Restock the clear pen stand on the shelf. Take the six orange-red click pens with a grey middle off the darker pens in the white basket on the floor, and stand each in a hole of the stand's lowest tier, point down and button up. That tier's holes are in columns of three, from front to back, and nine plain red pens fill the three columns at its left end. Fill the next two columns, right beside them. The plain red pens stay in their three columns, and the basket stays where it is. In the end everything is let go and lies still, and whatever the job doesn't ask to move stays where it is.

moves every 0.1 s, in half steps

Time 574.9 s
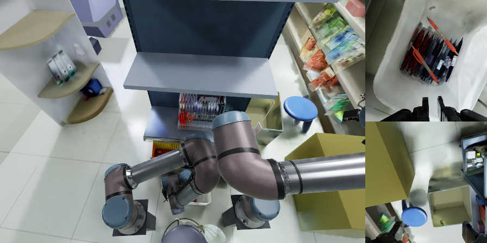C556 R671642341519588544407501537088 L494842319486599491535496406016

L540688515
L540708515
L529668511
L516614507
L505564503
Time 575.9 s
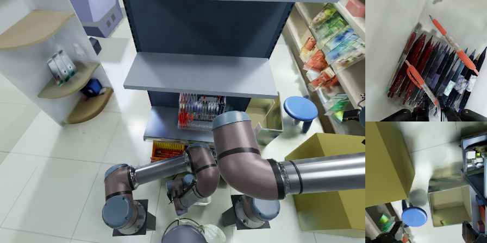C556 R671642341519588544407501537088 L500869320487599492535497406016

hold
hold
hold
L500504500500500498518
L500506500500498498518
L500510500500498498518
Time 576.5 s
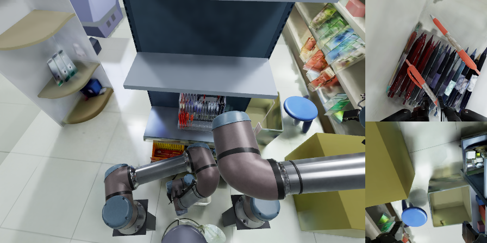C556 R671642341519588544407501537088 L499869321487599492535497406021

L502514500500498498518
L502516500500498498508
L502518500
L502522500
L502524500
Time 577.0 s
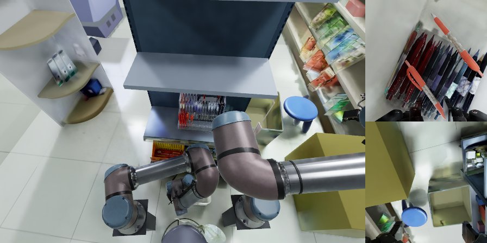C556 R671642341519588544407501537088 L499871321488599492536497407034

L502520498
L502520498
L502520498
L502518500
L502518500
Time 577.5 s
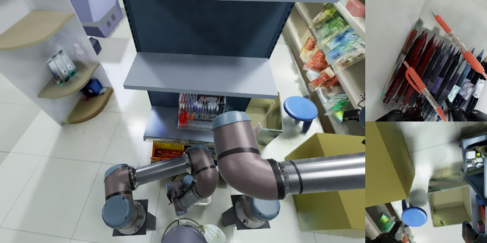C556 R671642341519588544407501537088 L499875321488599492536497407034

L502518500
L502514500
L500512498
L500510498
L502508498500500500493
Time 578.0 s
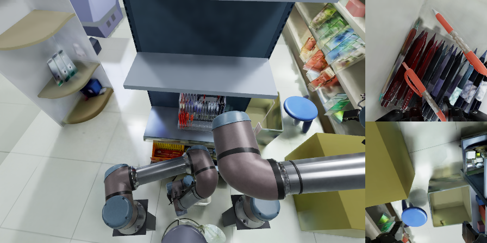C556 R671642341519588544407501537088 L499877321488599492536497407034

L502506500500500500492
L506504499500500500492
L508502498
L510500498
L510500500500500500494
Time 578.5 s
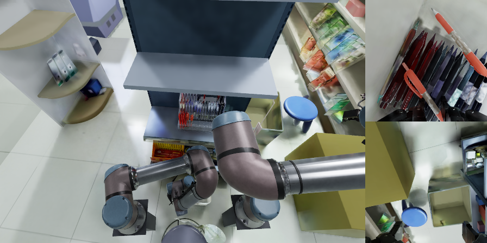C556 R671642341519588544407501537088 L500877320488599492536497407027

L512500500500500500494
L514500499500500500494
L514500499
L512494500
L500500500
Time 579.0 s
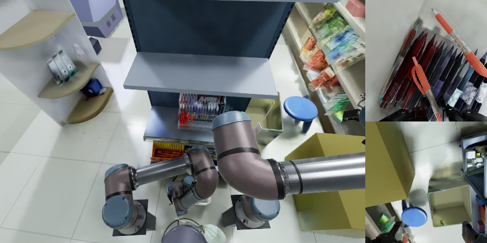C556 R671642341519588544407501537088 L500877320487599492536497407021

L500500500
hold
hold
hold
hold
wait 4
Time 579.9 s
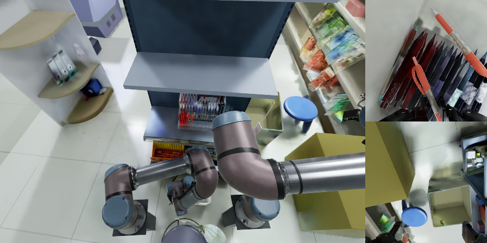C556 R671642341519588544407501537088 L500877320487599492536497407021

L500498500500500502513
L500498500500500502513
L500498500500500502480
L502498502500500500480
L504498501500500500472
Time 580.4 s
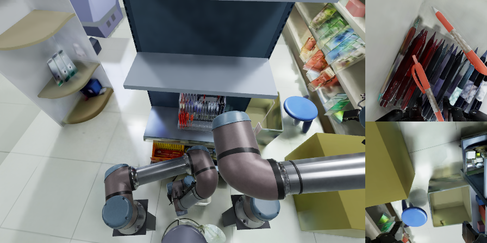C556 R671642341519588544407501537088 L499877320487599492536497407029

L504498501500500500467
L504498501500500500477
L504498501500500500491
L504498501500500500493
L504498501500500498493
L504498501500500498493
L504500501
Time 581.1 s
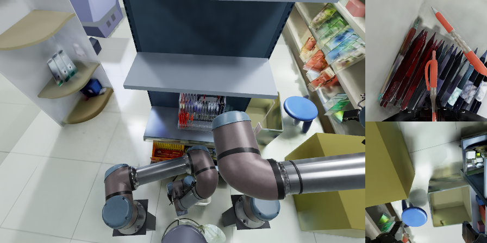C556 R671642341519588544407501537088 L499877320487599491536497407008

L504500501
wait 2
L502494502
L502490502
L502490502
L502490502
L502494500
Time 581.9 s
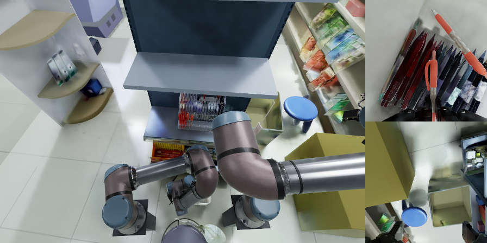C556 R671642341519588544407501537088 L500876320487599491536496407008

L502496500
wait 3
L504478501
L509426502
L511360504
L507304503
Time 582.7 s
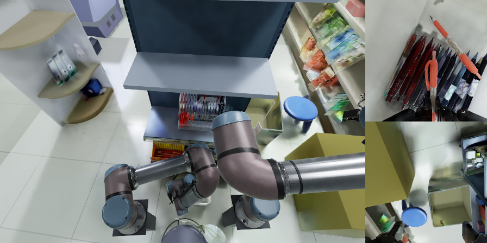C556 R671642341519588544407501537088 L501868321487599491536496407008

L496280499
L489304498
L487358496
L489412498
L491454498
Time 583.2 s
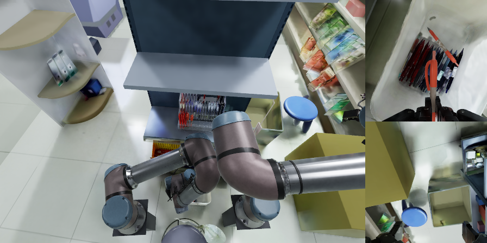C556 R671642341519588544407501537088 L500842321487599491536496407008

L496478499
L496492499
L498496500
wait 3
L504494507504500499493
L519470525514494499493
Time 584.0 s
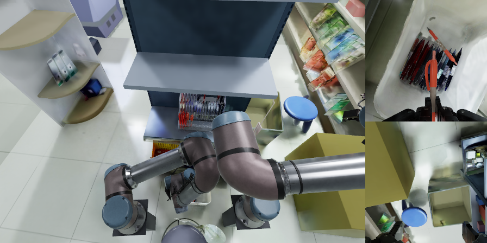C556 R671642341519588544407501537088 L500840321487599492536497407008

L540434549528488497493
L568386578545478491493
L590332605562468486493
L608278623577458477493
L587314599563466479493
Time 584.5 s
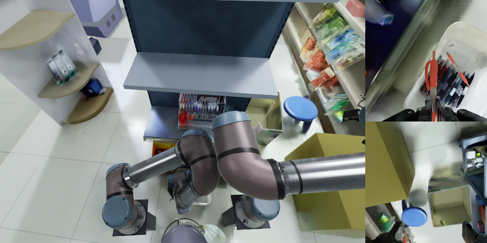C556 R671642341519588544407501537088 L510822333492599515547517413008

L590276603569458468493
L586238603573454457493
L567284581560462462493
L563242583566456450493
L542308557548468462493
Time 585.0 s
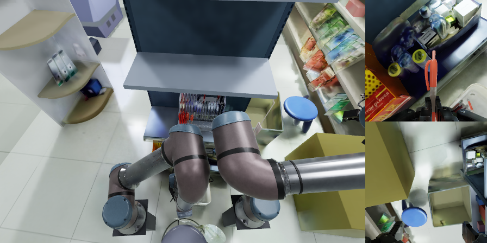C556 R671642341519588544407501537088 L522791346502590544566532432008

L536266560555462448493
L528234560559456437493
L519280545548464446493
L509260543551462437493
L495260536548464433493
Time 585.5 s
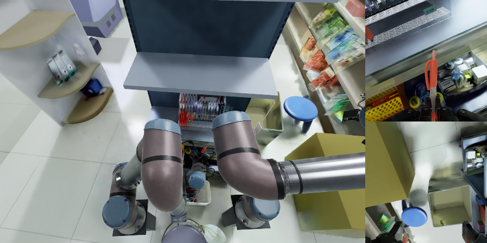C556 R671642341519588544407501537088 L527753355514569571588525459008

L484262532545466430493
L476284525540470435493
L477334517530478447493
L482390512520484466493
L489436506512492479493
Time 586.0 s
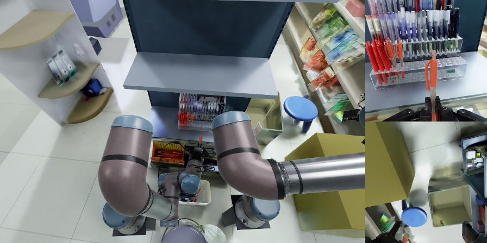C556 R671642341519588544407501537088 L524724359521549584597503475008

L495468503506496489493
L498484500503498495493
L500492500
hold
hold
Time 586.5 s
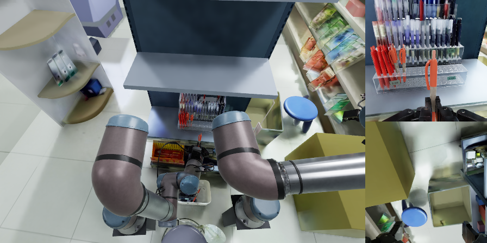C556 R671642341519588544407501537088 L524721359521547586597501476008

hold
hold
L503498504
L507492513504500497493
L514486528507498496493
L515478546513498495493
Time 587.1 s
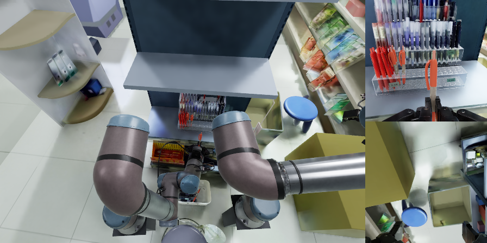C556 R671642341519588544407501537088 L524720360521546586597500476008

L517472564520494496493
L512468581524492495493
L502466593528488497493
L490470604530486498493
L472476607532482498493
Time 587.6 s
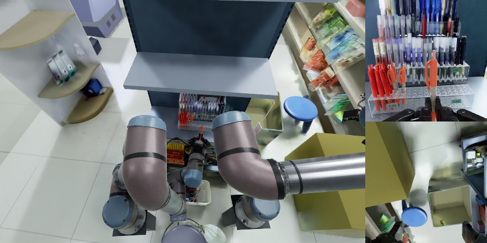C556 R671642341519588544407501537088 L526715372518534592598500480008

L456484609531480500493
L441492603531478500493
L431500593527476503493
L428506579523478504493
L431510565519480502493
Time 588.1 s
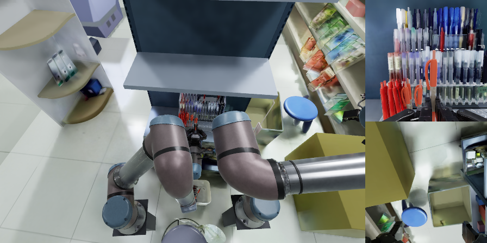C556 R671642341519588544407501537088 L518713387508520598600503491008

L446512547515484501493
L463510530508490500493
L477508517506494501493
L487506509
L493504505
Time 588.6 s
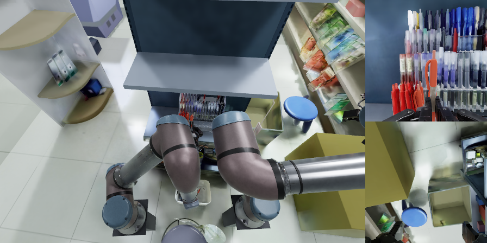C556 R671642341519588544407501537088 L513714391503515599600503497008

L496502503
L496502503
hold
hold
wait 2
L494506511
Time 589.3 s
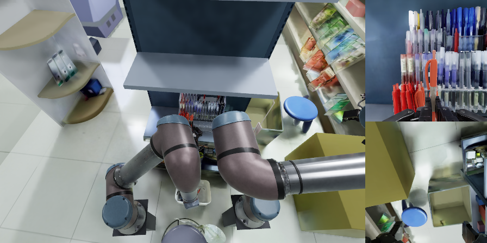C556 R671642341519588544407501537088 L512714392502515599600503497008

L490506520
L487506529
L486506533
L487504535
L487504535
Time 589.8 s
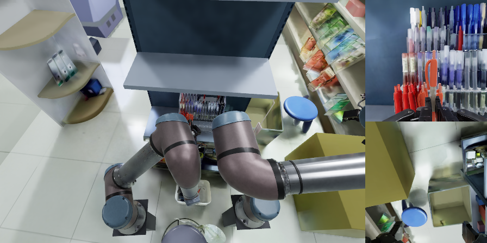C556 R671642341519588544407501537088 L511715396502515599600504497008

L488504531
L491504528
L494506520
L495506515
L498508509
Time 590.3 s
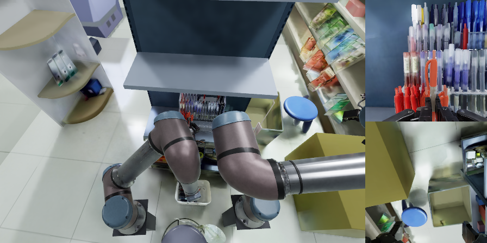C556 R671642341519588544407501537088 L509716400502515599600504497008

L499512504
L498514502
L500516502
L500518502
L500518500
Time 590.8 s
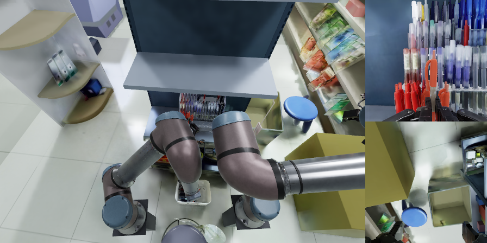C556 R671642341519588544407501537088 L509718400502515599600504497008

L500524500
L500528500
L500532500
L500534500
L500536500
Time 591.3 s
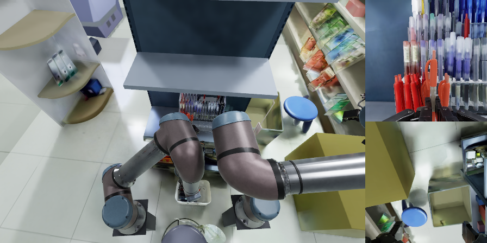C556 R671642341519588544407501537088 L509722400502515599600504497008

L500536500
L500536500
L500536500
L500530500
L500524500
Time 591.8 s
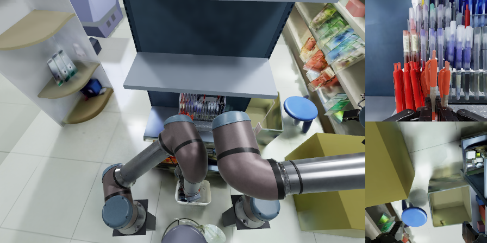C556 R671642341519588544407501537088 L509727400502515599600504497008

L502516500498500500514
L502510500498500500508
L502506500500500500508
L502504500500500500508
L503502493
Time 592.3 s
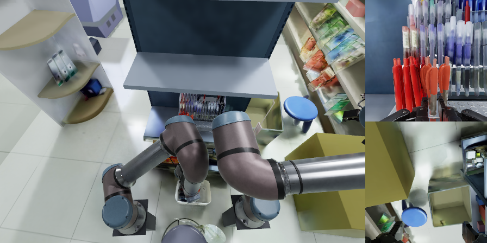C556 R671642341519588544407501537088 L509729400502515599600504497017

L504500487
L502498481
L501496475
L501496475
L503492475
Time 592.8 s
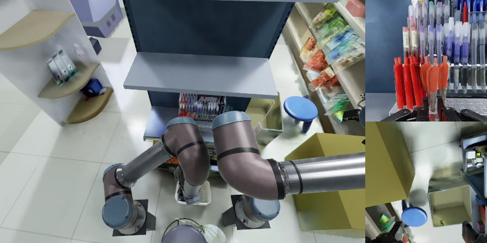C556 R671642341519588544407501537088 L509729398502515599600504497016

L504490477
L504490479
L504490481
L506484478
L506480478
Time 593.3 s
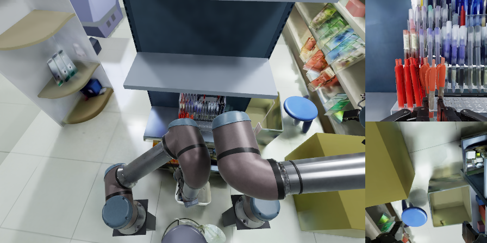C556 R671642341519588544407501537088 L509728395502515599600504497016

L506472478
L506468478
L505472485
L504480489
L503486493
